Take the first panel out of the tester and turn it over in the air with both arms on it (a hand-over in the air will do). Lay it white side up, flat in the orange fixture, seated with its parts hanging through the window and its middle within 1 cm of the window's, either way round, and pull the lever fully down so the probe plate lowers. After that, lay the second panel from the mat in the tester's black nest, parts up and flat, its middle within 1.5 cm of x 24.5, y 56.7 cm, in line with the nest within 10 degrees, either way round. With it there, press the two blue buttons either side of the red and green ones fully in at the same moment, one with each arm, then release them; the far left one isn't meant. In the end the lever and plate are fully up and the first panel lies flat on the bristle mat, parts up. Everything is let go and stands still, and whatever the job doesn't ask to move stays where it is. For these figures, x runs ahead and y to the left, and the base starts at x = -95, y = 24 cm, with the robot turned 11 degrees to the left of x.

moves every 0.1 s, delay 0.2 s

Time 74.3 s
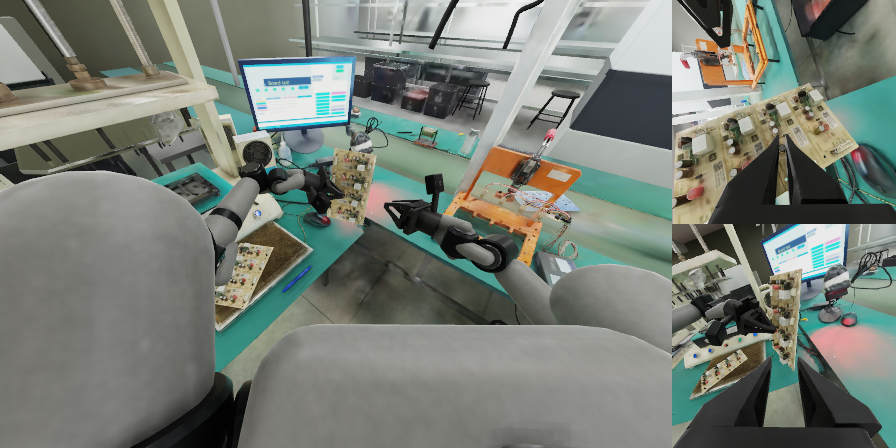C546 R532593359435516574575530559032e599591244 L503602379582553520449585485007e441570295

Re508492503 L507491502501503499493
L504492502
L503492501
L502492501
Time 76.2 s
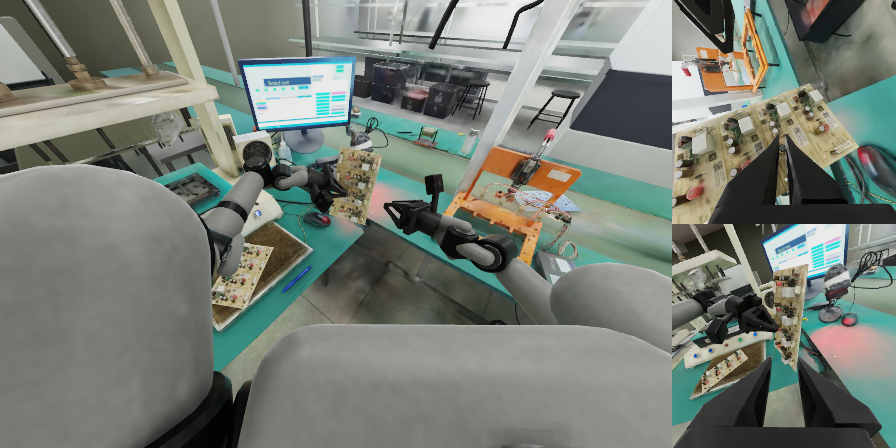C546 R532593359435516574575530559032e601589245 L505601380582555516447584489007e443568298

hold
R499500503500497501500
R498501507501494502500
R495503514502488505500
R493503519503484507500
R495504524504483507495
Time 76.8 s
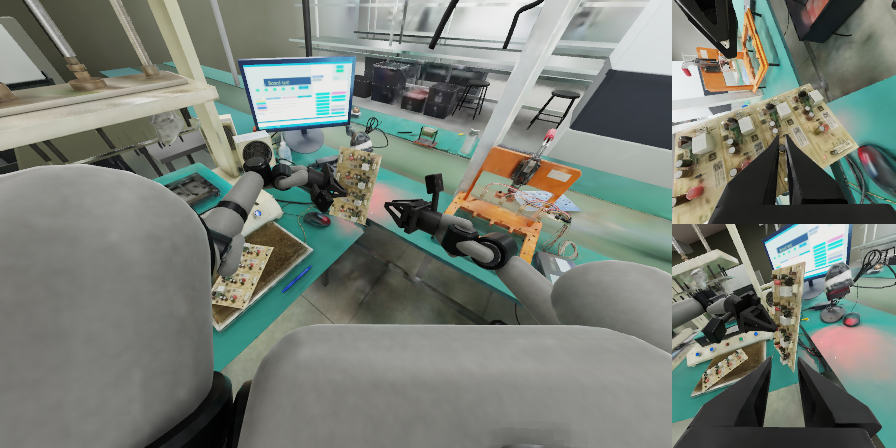C546 R532595361431514571571532563032e601589248 L505601380582554516447584489007e443568298

R494500525505483507495
R492500524505482508495
R492499522505484507500
R493497514504489505500
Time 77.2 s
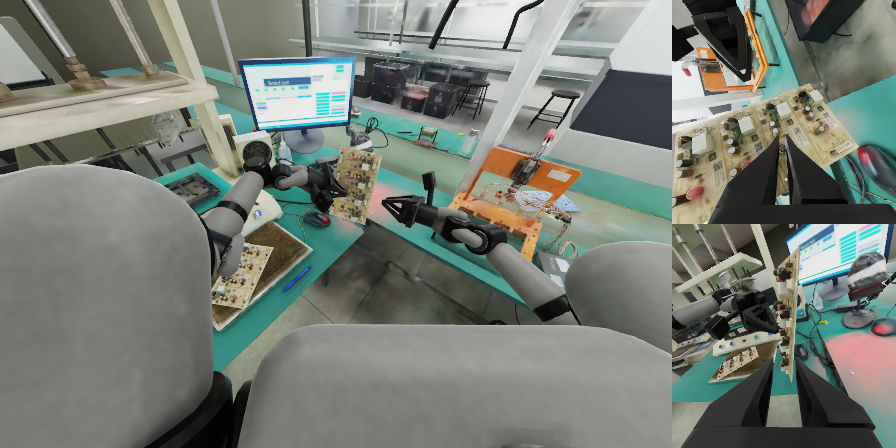C546 R531599369416505553551535578027e599588258 L505601380582554516447584489007e443568298

R490495510503492503500
R487497508502493503500
R488497507502494502500
R488496504501496501500
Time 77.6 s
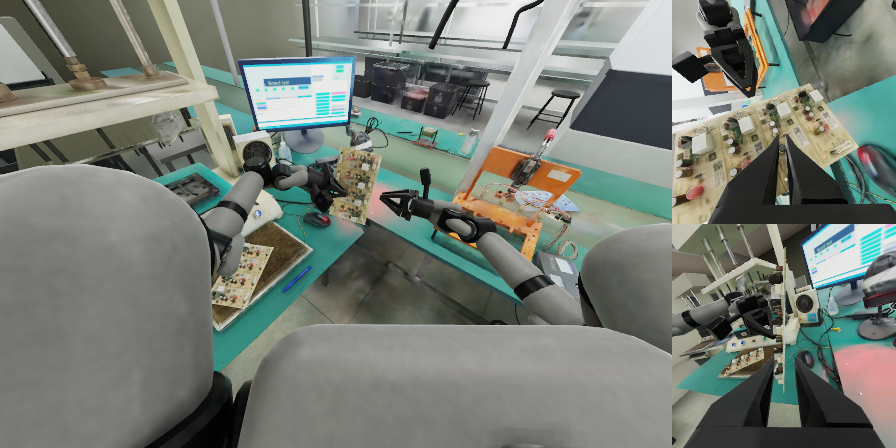C546 R530599375410498543539535585025e594587267 L505601380582554516447584489007e443568298

R489496502
R488497501
R489499501
R491499500
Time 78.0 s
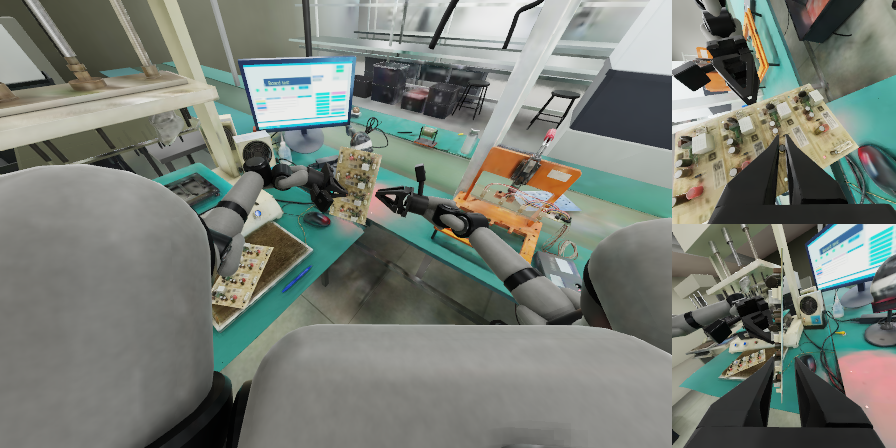C546 R527598378408496539535534587025e591587271 L505601380582554516447584489007e443568298

R492499501500500500495
R492500502500500500495
R493500501500499500478
R495499500500499500481
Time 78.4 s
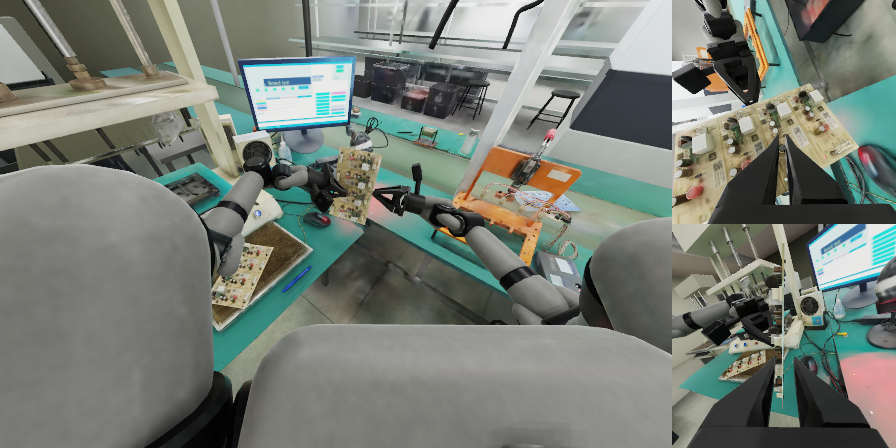C546 R524598379408495539535534587021e590588272 L505601380582554516447584489007e443568298

R496498499500499500493
R497499499
R497499499
R497499499
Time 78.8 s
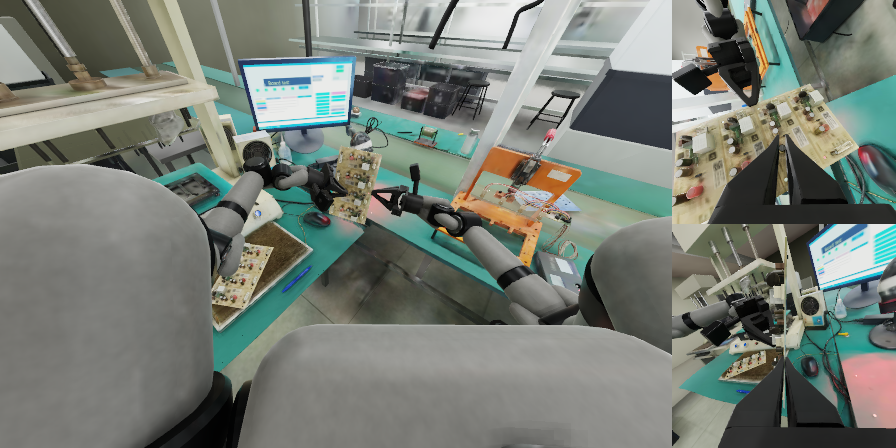C546 R523599379408495538534534587002e590588273 L505601380582554517447584488007e443568298

R497499499
R497499499
R498499500
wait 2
R498499499
R498499499
hold
R499500500500500500514
R499500500500500500506
hold
L500499502
L500498501
hold
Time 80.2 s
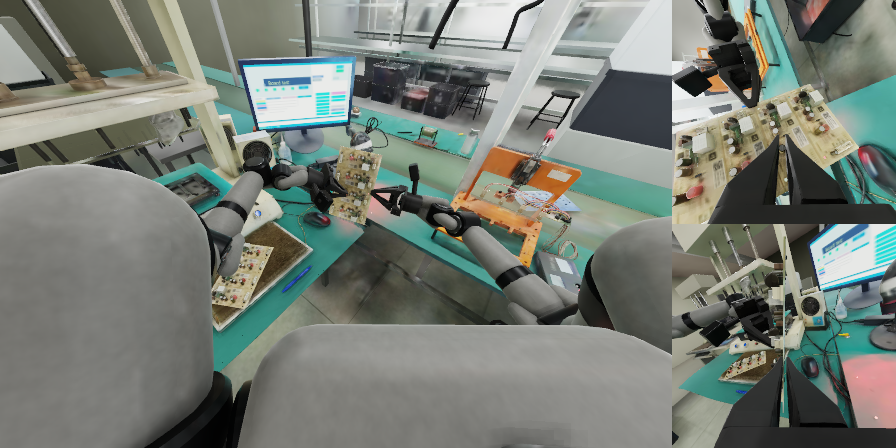C546 R523598379408495538534534588004e589588273 L505601380582554516447584489007e443568298

L498500501
R500499500500500500507 L498499502
R500499500500500500507 L498500501
R497499501500500500506 L499500501
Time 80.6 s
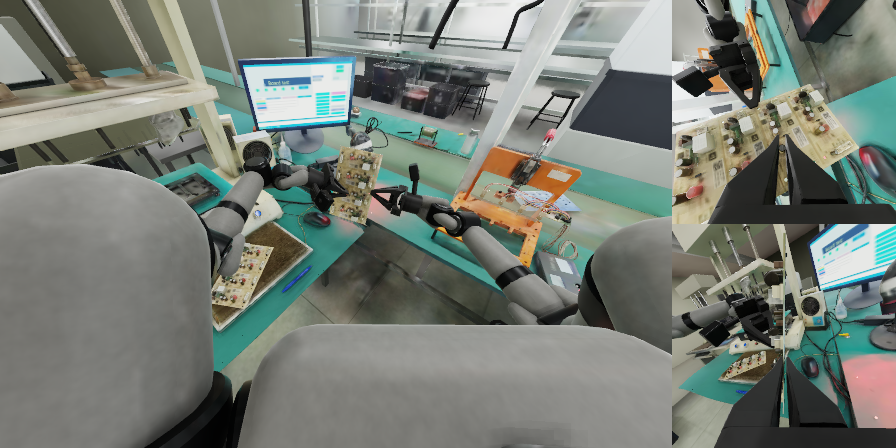C546 R523598379408495538534534588004e589588273 L506601380583554516447584489007e443568298

R495499502
R494499502
R496498502
R499498502500500500489 L498501501
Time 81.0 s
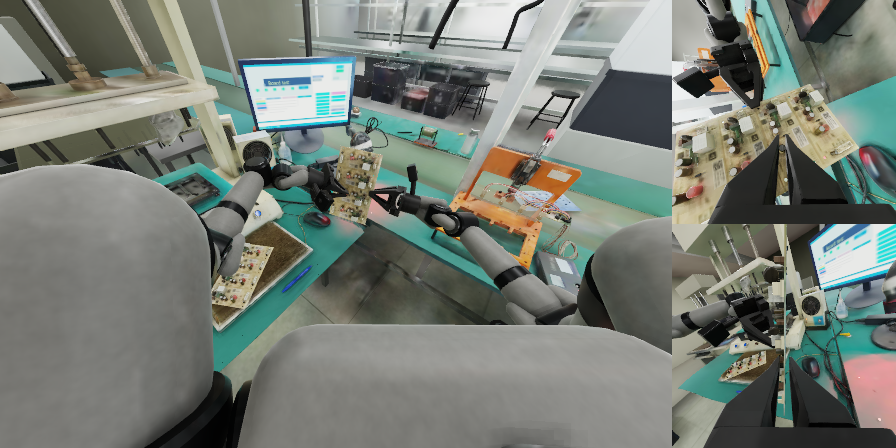C546 R522599379408495538534534588012e589588273 L506601380583554516447584489007e443568298

R500498502500500500489
hold
hold
hold
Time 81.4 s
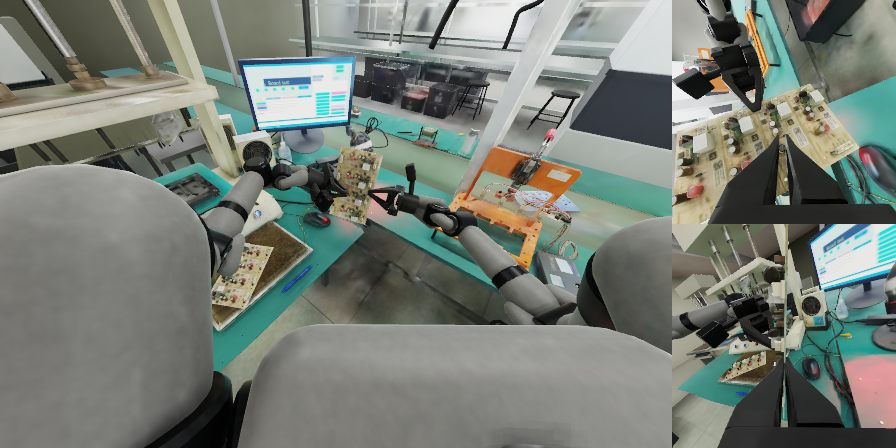C546 R521599379408495538534534588002e588588273 L506601380583554516447584489008e443568298

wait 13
L499498499500500500514
L499497499500500500508
L492495497500499500518
R499497499 L486492495500499501511
R504496499501501497499 L477487492500499501513
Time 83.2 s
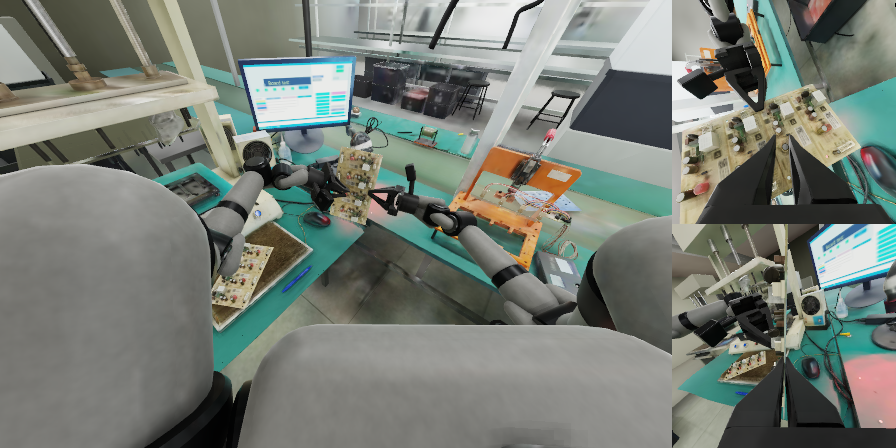C546 R521599380408495538534534587002e588588274 L506600380583553516448585489016e443568298

R509495499501503495499 L470488490499499502508
R516488499502505491499 L467491493498495501508
R526487501502507487499 L468497495496492500505
R532484501503509484499 L472505496494488498500e471495477
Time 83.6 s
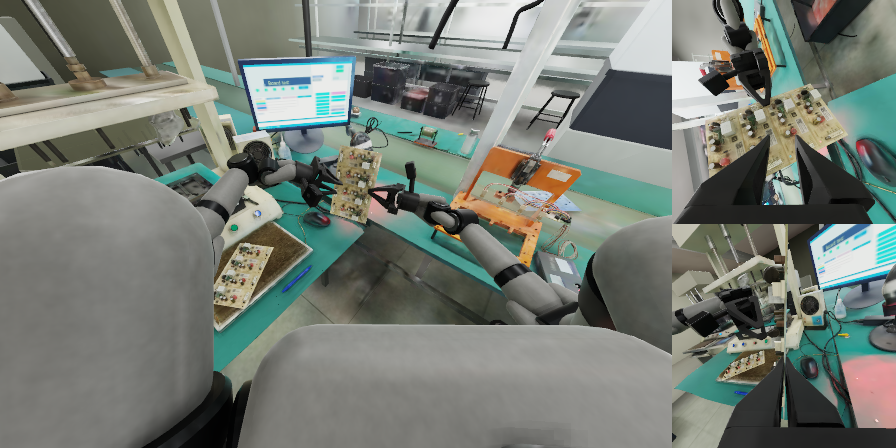C546 R522597379408499540537532587002e590587273 L498593377584551518451586489032e435566293

R534481501503510483499 L473513497493485498500e473499474
R533481499503510483499 L474514498492483496500
R533483498503510483499 L475514500492482495500
R531486496503510484499 L476514500492482495500
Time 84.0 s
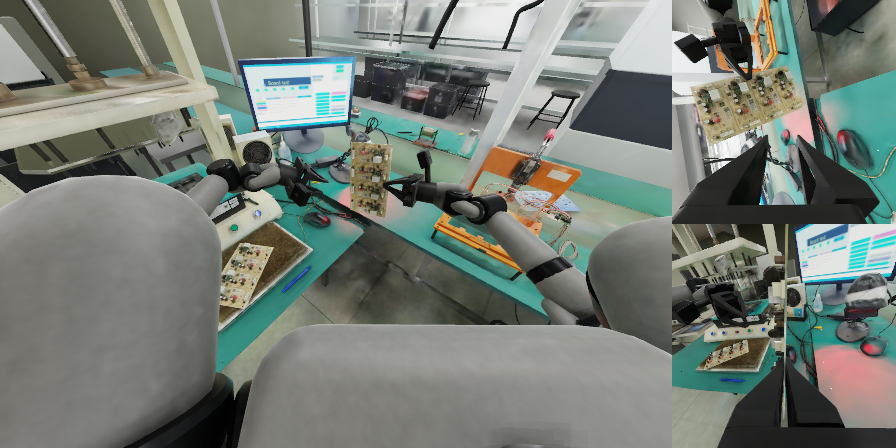C546 R533592380416517551553519582002e599581269 L488593377582549530457587475035e425565285

R530488494502509484499 L476513499493483495500
R528493491502509483499 L476512499493483495500
R527493490502510483499 L476512498492482494500
R526493488502510483499 L478513496492482494500
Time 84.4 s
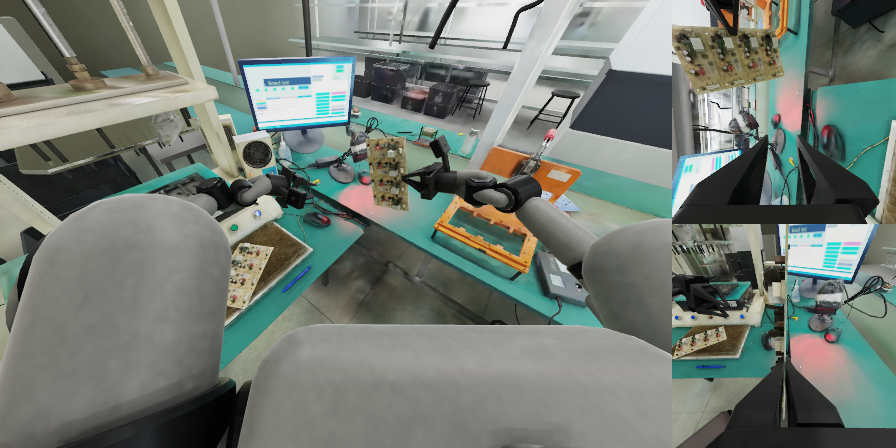C546 R544586379427531561565504576002e607573266 L481596378578546543471587460035e419567277

R526494488502509483499 L478514495492483494500
R526497488503509483499 L478514495492483494500
R525499487502509483499 L478513495493483494500
R523502485502509483499 L480513494493483494500
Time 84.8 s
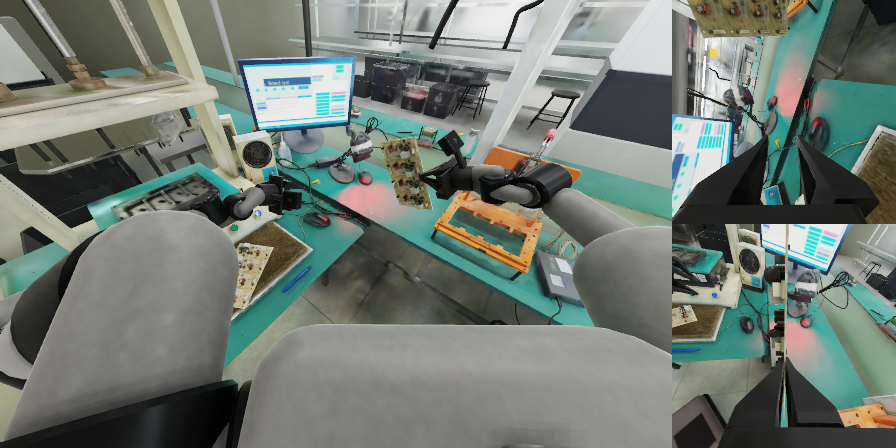C546 R556583375448545573575482564002e613565260 L471600378569543559494584446035e413566267

R522502485502509483499 L480514493492483494500
R522504485502509483499 L481514491492483493500
R522505484502509483499 L482513490493484493500
R522507484502510482499 L483514488493484493500
